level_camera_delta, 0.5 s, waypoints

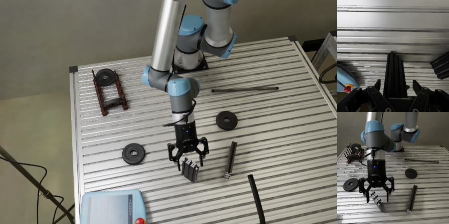R 78 1035 433, 14 71 -69, 98 0 20, 80. Camera 1126, 0 84 55, 100 0 0

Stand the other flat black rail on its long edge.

R498497499499442500474
